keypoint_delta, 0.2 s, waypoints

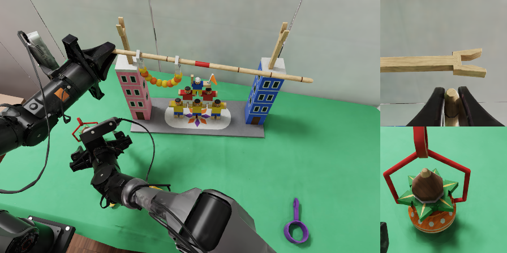R -264 645 327, -43 54 72, 86 0 51, 93. L -176 384 416, 53 0 85, 0 -100 0, 10. Camera 724, 0 86 51, 100 0 0

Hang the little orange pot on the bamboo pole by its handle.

R488493499489490496493490507 L501500500499509500499490500
